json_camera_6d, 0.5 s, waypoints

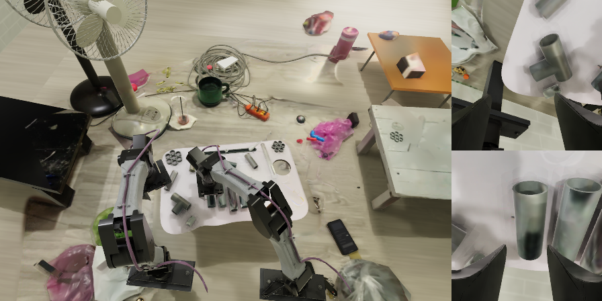R -63 184 1000, -8 42 90, 99 -9 13, 45. L -250 153 917, -5 42 91, 88 -42 24, 70. Camera 985, 2 -55 -84
{"right": {"position": [-0.063, 0.184, 1.000], "rotation": [-0.136, -0.901, 0.411, 0.988, -0.090, 0.129], "gripper": 0.045}, "left": {"position": [-0.250, 0.153, 0.917], "rotation": [-0.476, -0.809, 0.344, 0.878, -0.416, 0.238], "gripper": 0.070}}

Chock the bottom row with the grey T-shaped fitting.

{"right": {"position": [-0.007, 0.116, 0.984], "rotation": [-0.236, -0.927, 0.293, 0.960, -0.175, 0.219], "gripper": 0.051}, "left": {"position": [-0.209, 0.175, 0.930], "rotation": [0.158, -0.923, 0.351, 0.987, 0.152, -0.042], "gripper": 0.070}}
